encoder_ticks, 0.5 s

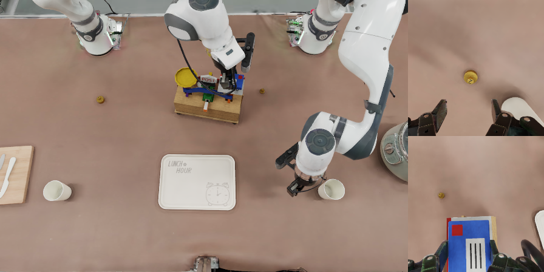R joints 35 23 26 -97 -6 133 -16, 363 100 256, 4 27 -96, 98 -18 -1, 54. L joints -15 39 -2 -91 21 138 112, 716 362 89, 20 16 -97, -62 79 0, 60. Camera 852 20 1050, -33 -2 -94, -1 100 -2
2444,2305,2349,947,1983,3559,1863,54,1876,2489,2023,1011,2284,3616,3317,60

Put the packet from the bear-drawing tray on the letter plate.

2460,2316,2334,941,1969,3568,1867,15,1876,2489,2023,1011,2284,3616,3317,60
